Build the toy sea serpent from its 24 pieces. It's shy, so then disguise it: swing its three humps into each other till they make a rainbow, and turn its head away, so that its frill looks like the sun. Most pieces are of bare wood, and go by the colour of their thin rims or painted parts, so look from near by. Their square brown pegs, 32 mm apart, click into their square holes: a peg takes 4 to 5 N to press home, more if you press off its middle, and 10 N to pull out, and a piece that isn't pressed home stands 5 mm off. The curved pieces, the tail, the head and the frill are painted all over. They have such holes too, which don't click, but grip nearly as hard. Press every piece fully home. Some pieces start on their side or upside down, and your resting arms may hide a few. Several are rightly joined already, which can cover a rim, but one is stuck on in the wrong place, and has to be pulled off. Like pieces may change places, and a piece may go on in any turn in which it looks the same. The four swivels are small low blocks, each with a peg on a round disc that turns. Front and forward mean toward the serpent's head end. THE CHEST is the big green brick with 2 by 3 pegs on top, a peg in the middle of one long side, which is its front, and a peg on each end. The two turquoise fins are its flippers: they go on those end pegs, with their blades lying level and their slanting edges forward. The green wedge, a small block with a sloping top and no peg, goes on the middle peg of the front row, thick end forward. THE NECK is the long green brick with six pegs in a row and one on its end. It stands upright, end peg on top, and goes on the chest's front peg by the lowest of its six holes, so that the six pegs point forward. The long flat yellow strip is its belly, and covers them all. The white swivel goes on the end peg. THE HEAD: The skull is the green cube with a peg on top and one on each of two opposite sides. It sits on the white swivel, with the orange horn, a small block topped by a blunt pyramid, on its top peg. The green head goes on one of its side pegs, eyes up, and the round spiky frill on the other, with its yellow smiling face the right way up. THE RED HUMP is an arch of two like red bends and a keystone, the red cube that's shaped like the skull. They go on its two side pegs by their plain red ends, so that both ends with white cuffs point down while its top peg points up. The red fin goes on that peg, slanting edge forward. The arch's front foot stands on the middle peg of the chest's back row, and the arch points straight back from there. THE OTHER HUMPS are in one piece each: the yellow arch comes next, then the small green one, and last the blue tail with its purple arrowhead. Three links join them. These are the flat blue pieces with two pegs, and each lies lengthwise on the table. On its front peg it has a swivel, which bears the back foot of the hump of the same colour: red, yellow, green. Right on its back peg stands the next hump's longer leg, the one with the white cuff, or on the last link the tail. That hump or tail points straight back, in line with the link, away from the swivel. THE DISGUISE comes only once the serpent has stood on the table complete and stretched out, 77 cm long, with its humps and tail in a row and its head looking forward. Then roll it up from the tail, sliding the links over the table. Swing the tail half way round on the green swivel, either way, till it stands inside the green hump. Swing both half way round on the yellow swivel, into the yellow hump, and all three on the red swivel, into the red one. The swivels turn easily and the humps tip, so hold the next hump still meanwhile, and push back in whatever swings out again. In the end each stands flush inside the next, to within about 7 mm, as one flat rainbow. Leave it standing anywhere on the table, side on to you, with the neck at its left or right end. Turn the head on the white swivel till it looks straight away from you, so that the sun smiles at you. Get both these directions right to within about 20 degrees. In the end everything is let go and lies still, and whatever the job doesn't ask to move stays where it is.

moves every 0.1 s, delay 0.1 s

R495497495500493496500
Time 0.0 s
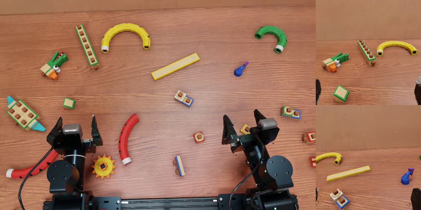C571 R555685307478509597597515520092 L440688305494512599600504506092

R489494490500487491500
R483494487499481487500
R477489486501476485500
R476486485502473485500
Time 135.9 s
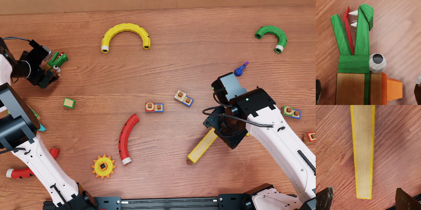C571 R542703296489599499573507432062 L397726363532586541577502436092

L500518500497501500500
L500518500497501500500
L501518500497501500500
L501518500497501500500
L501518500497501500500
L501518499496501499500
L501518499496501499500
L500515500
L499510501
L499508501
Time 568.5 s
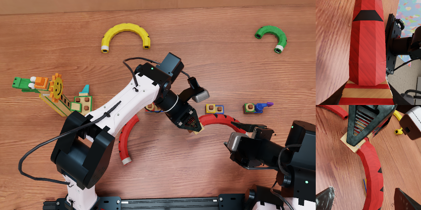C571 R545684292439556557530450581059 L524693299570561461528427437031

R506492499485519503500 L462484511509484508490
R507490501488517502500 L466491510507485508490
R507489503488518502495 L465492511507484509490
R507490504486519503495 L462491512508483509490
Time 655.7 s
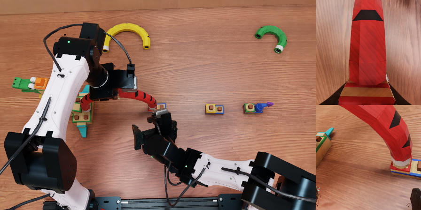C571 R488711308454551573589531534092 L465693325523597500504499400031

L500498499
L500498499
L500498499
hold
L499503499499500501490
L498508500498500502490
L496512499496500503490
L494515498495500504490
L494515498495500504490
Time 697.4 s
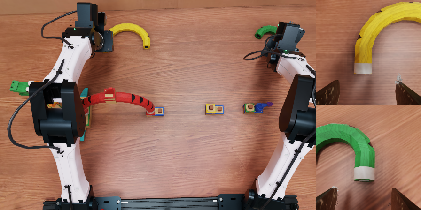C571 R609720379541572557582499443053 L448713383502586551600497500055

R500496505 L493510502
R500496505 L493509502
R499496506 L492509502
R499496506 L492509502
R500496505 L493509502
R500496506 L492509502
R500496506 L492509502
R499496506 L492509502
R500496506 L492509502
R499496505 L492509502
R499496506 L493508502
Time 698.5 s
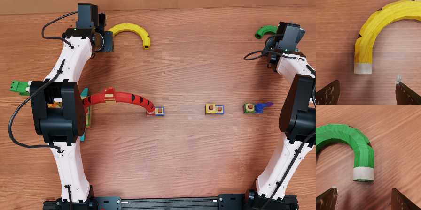C571 R610720379541571557582499443053 L448714383502586550600497500055

R500496505 L496505503
R499496506 L497500503
R499496506 L497496504
R499496505 L498494504
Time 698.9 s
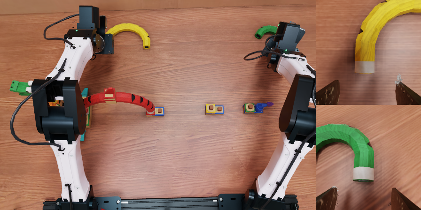C571 R610720379541571557582499443053 L447718383501588548600498501055

R500496506 L498494504
R499496506 L498494504
R499496506 L498494504
R499496505 L498494504
R500496505 L498495503
R500496505 L498497502
R499496505 L498497501
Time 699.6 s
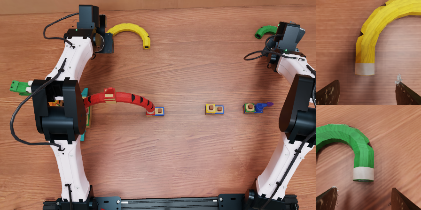C571 R610720379541571557582499443053 L447717383501587549600499500055

R499496505 L498498501
R499496505 L498498501
R500496505 L498498501
R500496506 L498498501
R499496505 L498498501
R499496505 L498498501
R499496505 L498498501
R499496505 L498498501
R502507510501500501500 L498499512503500500500
R506518514 L497501522505500500500
R509526516 L496511523504500500500
R509534512497501501500 L496521518
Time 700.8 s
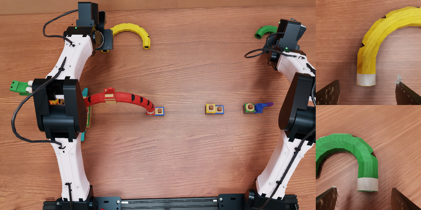C571 R611720383541570559582500443053 L447716388501585552600499500055

R509531512497501501500 L497526513
R509524514 L499524512
R506517510 L501515509
R505516507 L501511508
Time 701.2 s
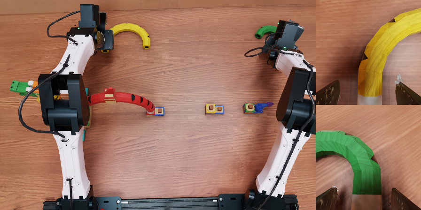C571 R614728387541571558581500442053 L446724392500585552600499500055

R505515506 L501509507
R503514505 L501507506
R503513503 L501509502499501500500
R502511503 L501510501
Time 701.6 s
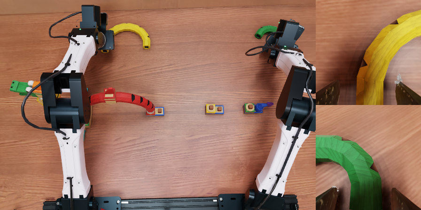C571 R615730389541570558581500442053 L446727394500585552600500500055

R501510502 L501508501
R501508501 L501508498498500500500
R500508499498499501500 L501508496
R500506499 L501509494498500499500
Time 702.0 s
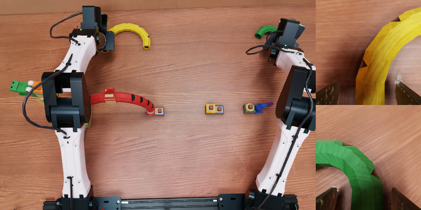C571 R616729391541570559581501442053 L446728394500586552600500500055

R500507499499499501500 L501509493
R500507499 L501509493
R499507499 L501509493
R499507499 L501510493
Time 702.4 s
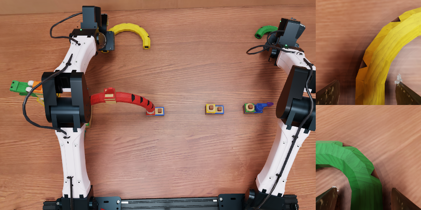C571 R616729391541570559582501442053 L446728394500586552600500500055

R499507499 L501509493
R499507499 L501507494
R499507499 L501505495
R500506499 L501505495
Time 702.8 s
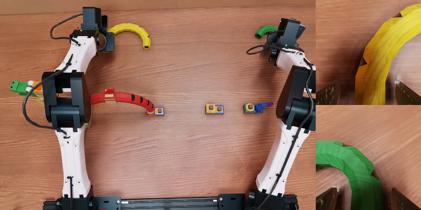C571 R616729391540570559582501442053 L446729393500586551600500500055

R500506498 L501505496
R500506498 L501505496
R500506498 L501505496
R500506498 L501505496
R500506498 L501505495
R500506498 L500503496
R500505498 L500501498
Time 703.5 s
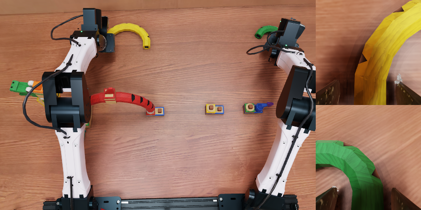C571 R616730391540570559582501443053 L446730393500586550600500500055

R500504499
R500502499
hold
hold
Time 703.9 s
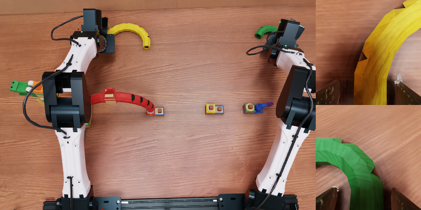C571 R616730390540571558582501443053 L446731392500587550600500500055

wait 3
R500501499500500500460 L501499499500500500460
R500501499500500500460 L501499500500500500460
R500501499499501500466 L500499500500500500467
R499502499499501500473 L500499500500500500473
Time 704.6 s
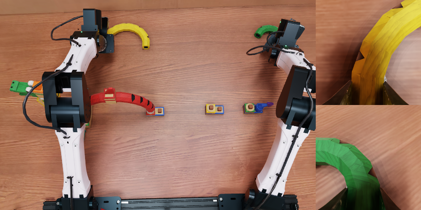C571 R616730391540570559582501443028 L446731392501587550600500500028

R500501499499501500473 L500498500500500500473
R500501499499501500473 L500498500500500500473
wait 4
R500488500501501499490 L500485502501500500490
R500475500 L500471503503500500490
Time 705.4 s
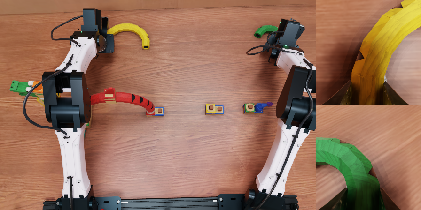C571 R616730391540571558582501443028 L446731392501587550600500500028

R500463501503501499490 L500458506505500500490
R500451502505500498490 L500446509508500500490
R489453495504498498490 L500444503507500500490
R477456489504496499490 L500444497507500500490
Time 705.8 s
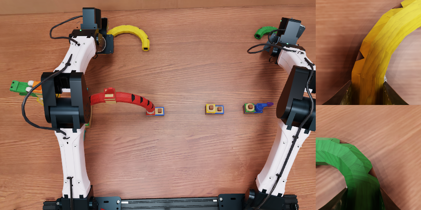C571 R615729389539573555582500442028 L446729390501589546600500500028

R469460482503494499490 L501446492506500500490
R459467482503492499490 L501453482505500500490
R453473484504491499490 L501462474503500500490
R453475486505490499490 L502466471503500500490
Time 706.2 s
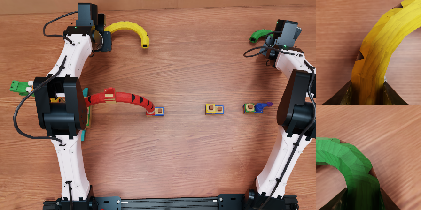C571 R607725382537575555584499446028 L445719385501588547600500500028

R454475486505490499490 L502466472505500500490
R455473487506490499490 L502464473506500500490
R455473487507490499490 L503464473506500500490
R455474487507490499490 L503472487506500500490
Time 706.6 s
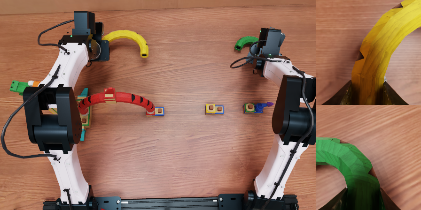C571 R593726377531575558589498454028 L445714373500589545600500500028

R455475485506490499490 L503481501506500500490
R456476485506491499490 L503489509505500500490
R456476485506491500490 L503492507503500500490
R456477485506491500490 L503491507503500500490
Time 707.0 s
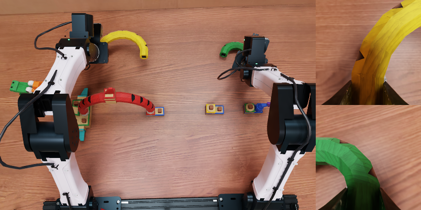C571 R577726371524575561594498465028 L445711370501588547600500500028

R458477485506492500490 L503491507504500500490
R458478485506492500490 L503491507504500500490
R458478485507493501490 L503491507503500500490
R459478485507493501490 L503492506503500500490
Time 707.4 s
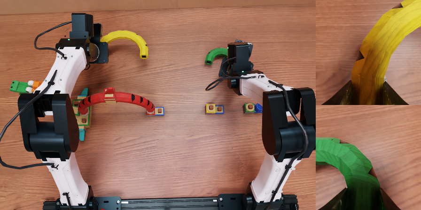C571 R564725365518575563597497476028 L445711371501588547600500500028

R459479484507494501490 L503491507503500500490
R459479484506494501490 L503492507503500500490
R459479483506494502490 L503491507503500500490
R459479483506494502490 L503491507503500500490
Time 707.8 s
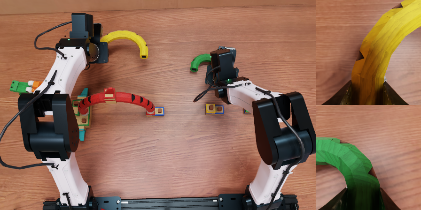C571 R552725361513575565599497484028 L445711371501588547600500500028

R460480483506494502490 L503491507503500500490
R461481483506494502490 L503491507503500500490
R466492483505495502490 L503491507503500500490
R472502483504496501490 L503491507503500500490
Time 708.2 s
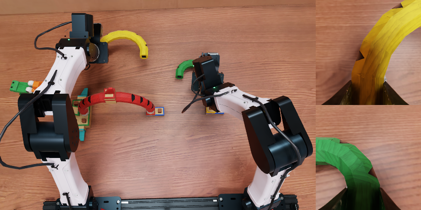C571 R538725356507575566600497493028 L445711371500588547600500500028

R477509484502497501490 L502492506503500500490
R485510486 L501495504
R493517489501499500490 L501497502
R499518492 L501497502
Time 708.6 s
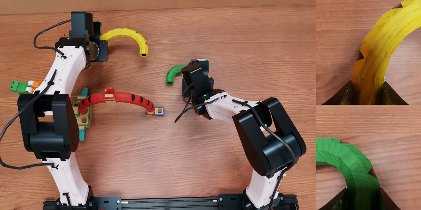C571 R531727353503573568600498498028 L445710372500588548600500500028

R501519493501501500490 L501497502
R501515492 L501497502
R501511492500500500490 L501497502
R501507492 L501497502
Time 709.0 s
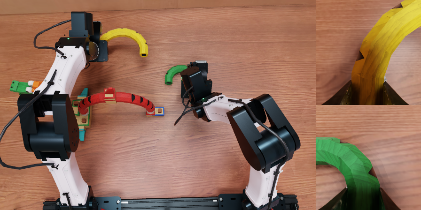C571 R530730354502571571600500497028 L445710372500587549600500500028

R500505493499500499490 L501498501
R499502495500500500490 L501498501
R498500497
R498499498501500500490 L501498500
R497499498
R498499498
R498499498
R498499498
R498499498
R498499498
R498499498
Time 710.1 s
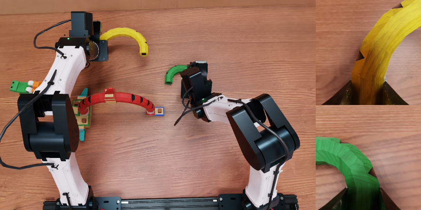C571 R530730354502570571600500497028 L445710372500587549600500500028

R498499498
R498499498
hold
hold
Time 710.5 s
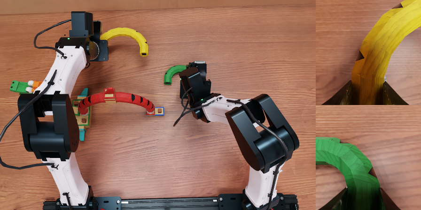C571 R529730354502570571600500498028 L445710372500587549600500500028

R502500499
R502500499
R501500499
R502500499
R502500499
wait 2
R501500499500500500532
R501499499500500500532
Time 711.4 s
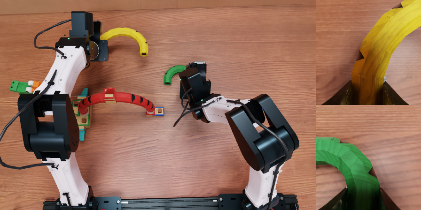C571 R529730354502570571600500498031 L445710372500587549600500500028

R501499499500500500526
hold
hold
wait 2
R501492493 L507490506503503500490
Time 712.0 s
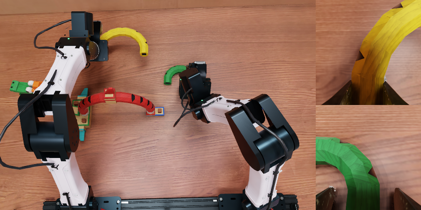C571 R529730353502570571600500498059 L445710372500587549600500500028

R501484487 L514480511505506500490
R500475484502500502500 L519471516507508499490
R498467484504500503500 L522466519508510499490
R500457475502499505500 L531462515509515498490
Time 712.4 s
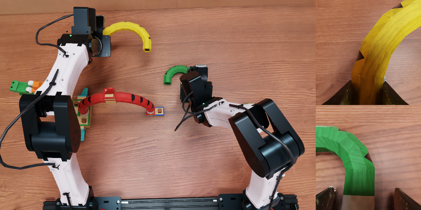C571 R530728349502571570600500498059 L449704376502584554600500496028

R503451465500497507500 L540458513509520497490
R503453470500495510495 L539460506509521497490
R500459479500493512495 L534462503509519497490
R501472482497492512500 L527466499509517498490
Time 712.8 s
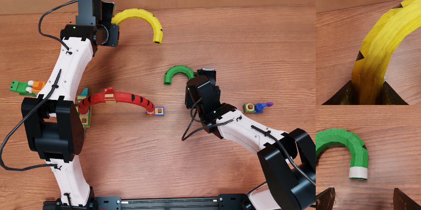C571 R531713338495571571600506501055 L461690380514578562598499479028

R504477481495492512500 L525467500509516498490
R504470481496490513500 L527473496508517498490
R502462480497488515500 L530478493507519498490
R501459481498487515500 L531483491506519498490
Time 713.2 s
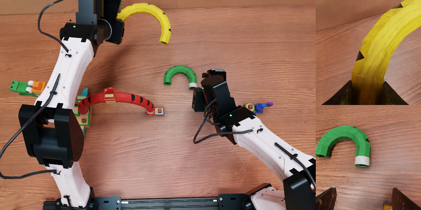C571 R535706332484574565598517504055 L467682379524572565594500466028

R499457482499486515500 L530490488505520498490
R498452484500486515500 L528497486504519498490
R497444487502486516500 L527503483503519499490
R493447496505487514500 L521509485500515499490
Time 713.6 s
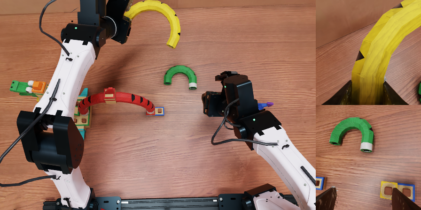C571 R539699325473576558596528508055 L474676378534566566588502453028

R494448492505487514500 L523506484501517499490
R498452483502486514500 L525502483503518499490
R501451480502486515500 L526499482504519498490
R499445481504485516500 L529496480505520498490
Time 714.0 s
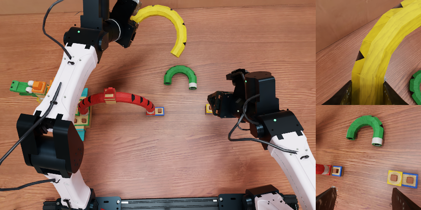C571 R541690319460575553591540512055 L480675374543563564581504441028

R499444478503483516500 L530496478506521498490
R498447480504484515500 L528499479505520498490
R499445480505483517500 L530500477505522498490
R501445477503482518500 L531499476505523498490
